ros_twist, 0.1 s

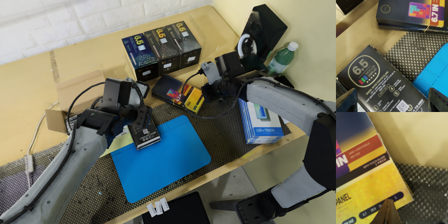R 438 -246 83, 51 18 -84, 23 -97 -7, 0. L 411 15 137, 45 -40 -80, -64 -77 2, 69. Camera 107 16 701, 42 -14 -90, -32 -95 0

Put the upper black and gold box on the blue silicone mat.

right_twist: {linear: {x: 0.164, y: 0.020, z: 0.000}, angular: {x: 0.36, y: 0.18, z: 1.23}}
right_gripper: {position: 0.000}
left_twist: {linear: {x: 0.070, y: -0.177, z: -0.091}, angular: {x: -0.01, y: -0.11, z: -0.37}}
left_gripper: {position: 0.064}
